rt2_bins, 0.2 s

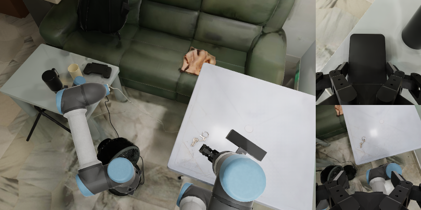R 44 -117 945, 37 0 -93, -27 -96 -11, 85. L 414 910 37, -25 40 -88, 85 52 -1, 71. Camera -197 -6 1645, 45 16 -88, 34 -94 0

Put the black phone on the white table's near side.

0 128 128 128 128 128 128 0 130 127 132 128 128 128 99
